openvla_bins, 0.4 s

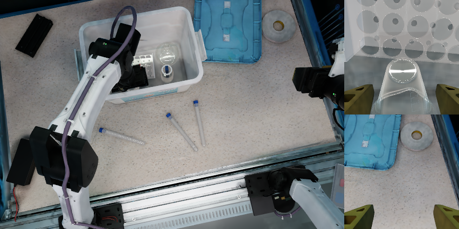R 354 -110 555, -4 -54 84, 100 -6 1, 56. L -135 -100 734, 0 15 99, 98 -21 3, 59. Camera 761, 0 -15 -99

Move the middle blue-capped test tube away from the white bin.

89 145 146 121 130 126 155 127 121 119 127 128 128 164
